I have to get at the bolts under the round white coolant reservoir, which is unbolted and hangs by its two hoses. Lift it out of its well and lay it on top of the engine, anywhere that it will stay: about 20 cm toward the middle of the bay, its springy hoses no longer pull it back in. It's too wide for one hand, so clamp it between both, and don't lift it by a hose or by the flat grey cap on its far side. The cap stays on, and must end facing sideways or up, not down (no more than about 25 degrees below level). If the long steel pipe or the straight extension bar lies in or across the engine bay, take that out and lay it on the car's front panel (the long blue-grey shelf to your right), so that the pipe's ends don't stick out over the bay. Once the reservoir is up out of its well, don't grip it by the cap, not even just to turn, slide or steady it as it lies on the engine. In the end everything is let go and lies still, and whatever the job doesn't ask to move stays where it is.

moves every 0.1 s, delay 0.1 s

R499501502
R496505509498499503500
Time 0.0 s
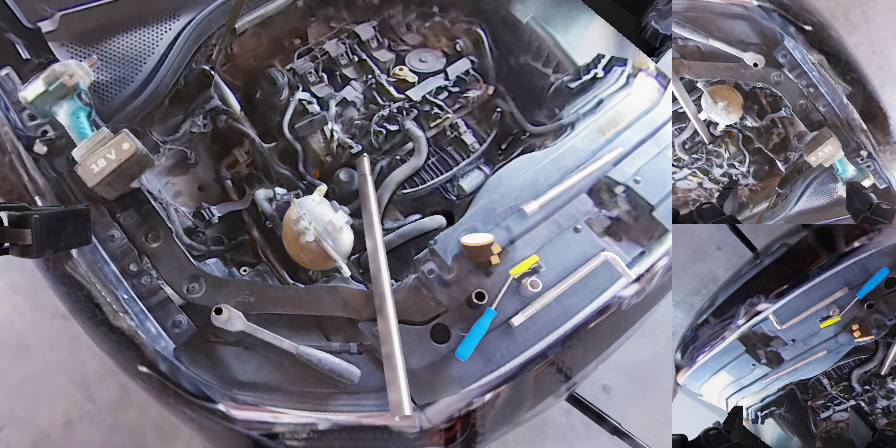C566 R620594291499588547400498500088 L439591292500587550400499501087

R490512520495499505500
R482521534490498509500
R471531549486497511500
R456544562482496512500
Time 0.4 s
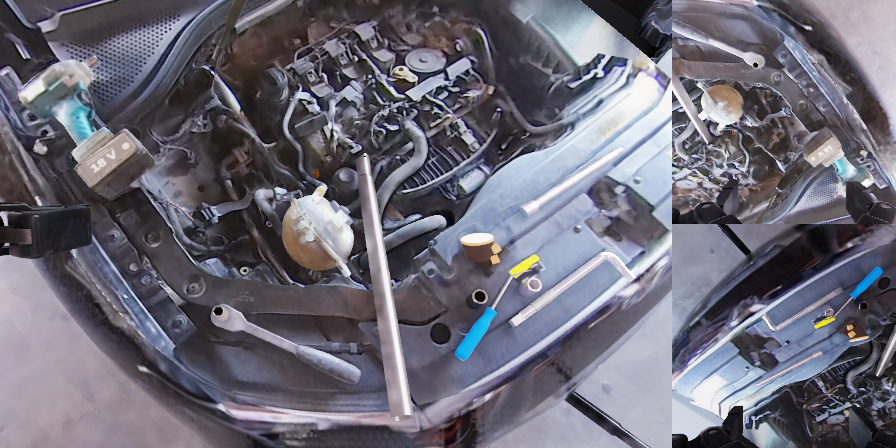C566 R617597295494590543400494499088 L439591292500587550400499501087

R439559572478496512500
R419574578474495510500
R432562561479496507500
R415574560477496504500
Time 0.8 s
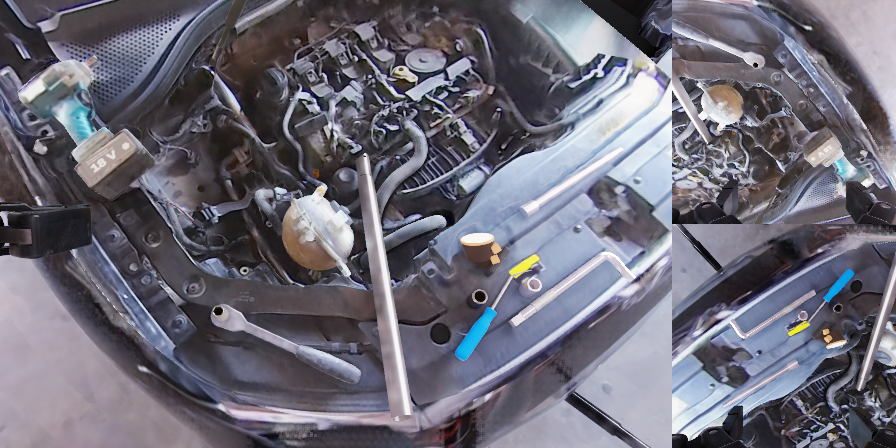C566 R604609311484595527401484497088 L439591292500587550400499501087

R398587555476496500500
R415572542481497499500
R396587538479496497500
R421565525485497497500
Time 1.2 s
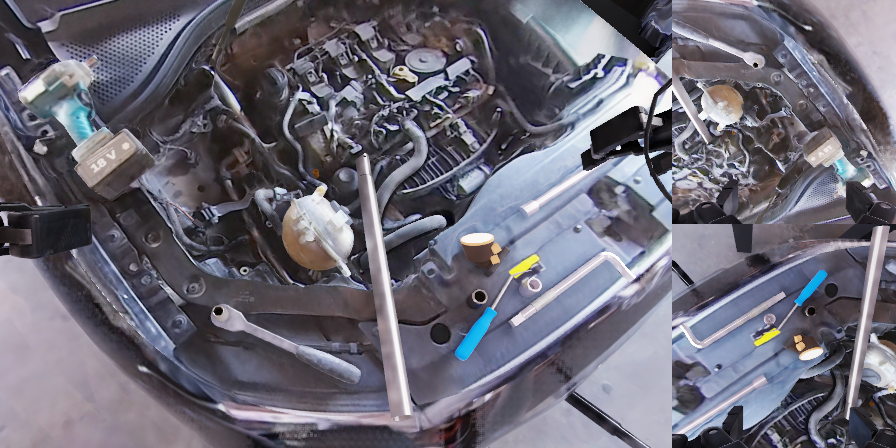C566 R583627324481598508402481497088 L439591292500587550400499501087

R403581519483496494500
R387594510482495491500
R407579505485496492500
R397589496485496490500
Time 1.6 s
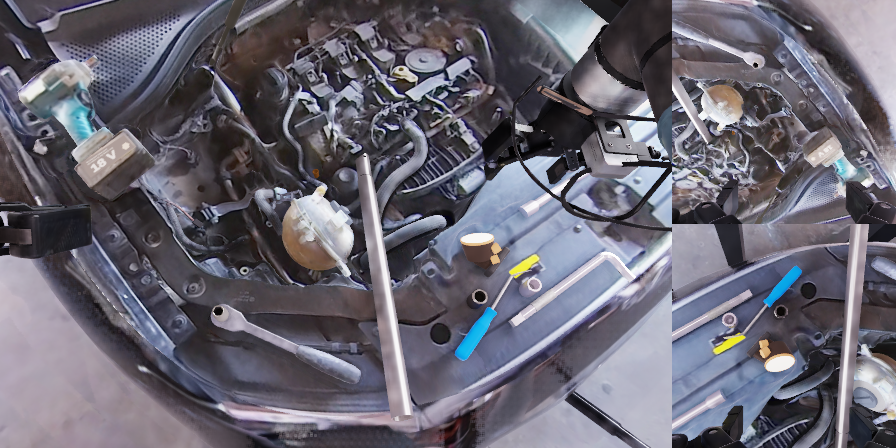C566 R557649330487599491401486496088 L439591292500587550400499501087

R397591487486496489500
R419572487490497491500
R421572482491496490500
R432564480492497491500
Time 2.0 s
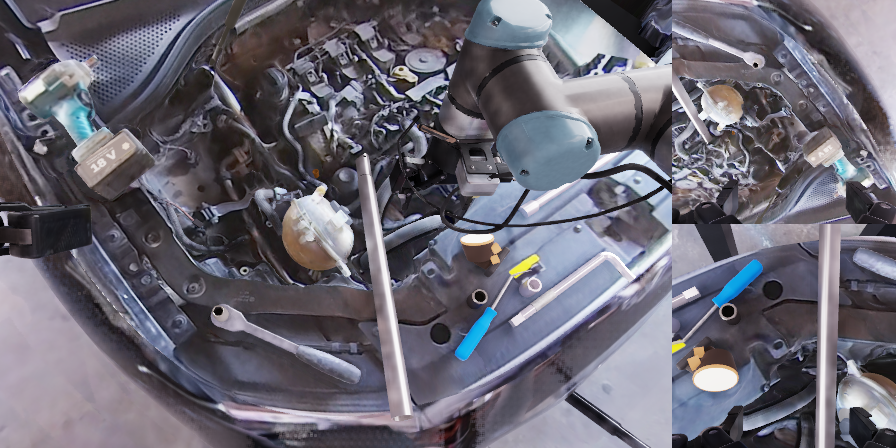C566 R537666328494598482400493495088 L439591292500587550400499501087

R445553482494497493500
R462537486496498495500
R477523491498499497500
R488513495
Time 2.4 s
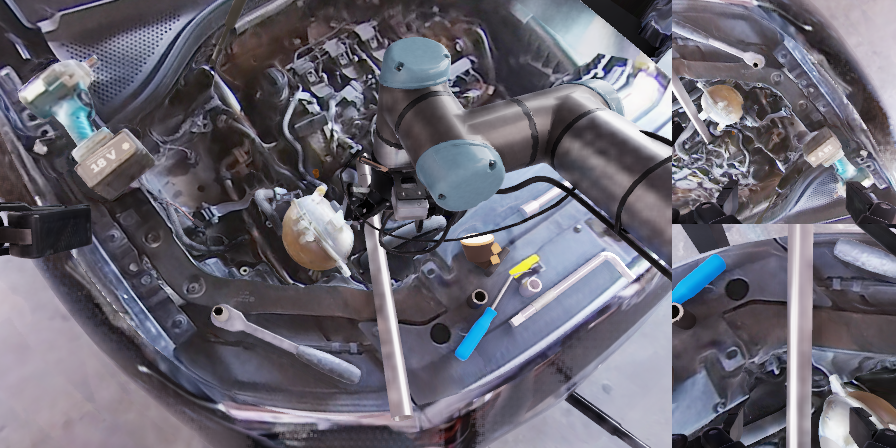C566 R523679323500597476400499493088 L439591292500587550400499501087

R494506498
R497503500
R499502500
hold
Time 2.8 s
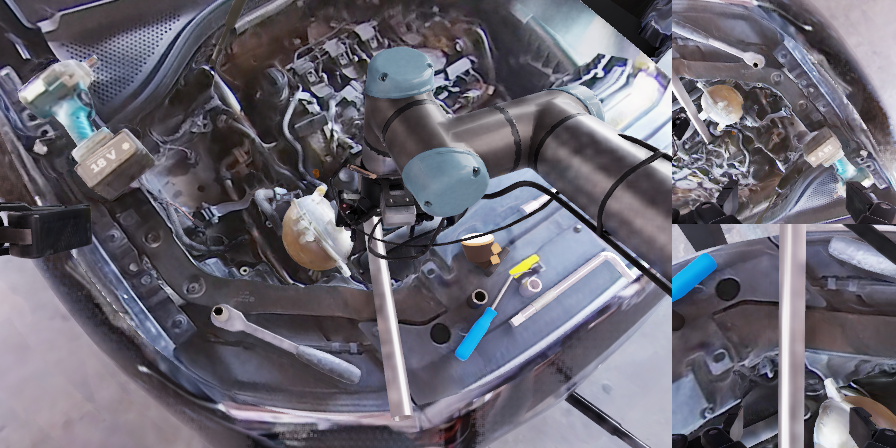C566 R521681322502597476400500492088 L439591292500587550400499501087

hold
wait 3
R501505499500500500460
R501511497500500500460
R501517496499500500460
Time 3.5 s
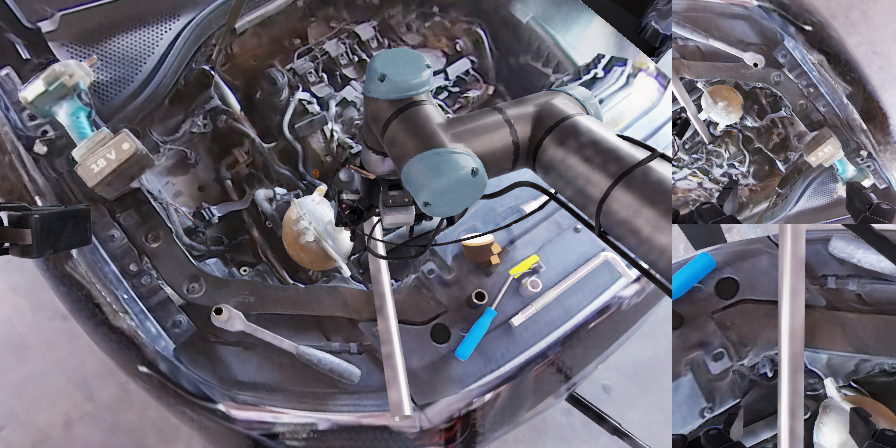C566 R521682322502597476400500492087 L439591292500587550400499501087

R501521494
R501523494499500500473
R500523494500500500488
R500523494
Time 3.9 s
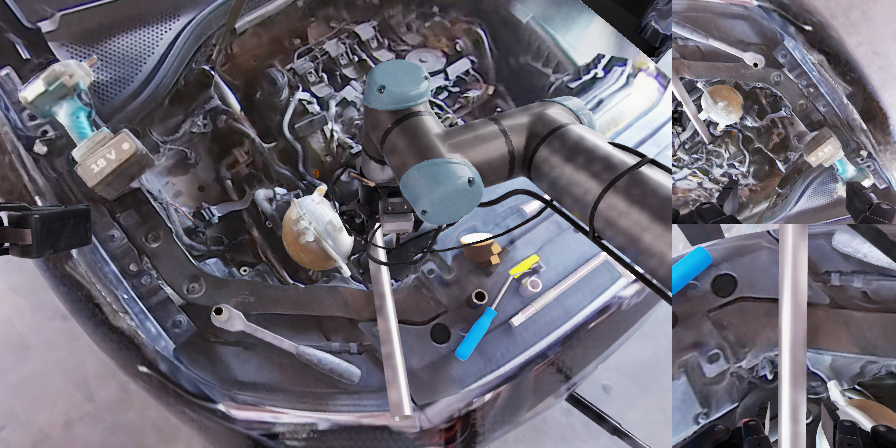C566 R521686321502597476400500492047 L439591292500587550400499501087

R500523493
R500524493
R500524493
R500524493
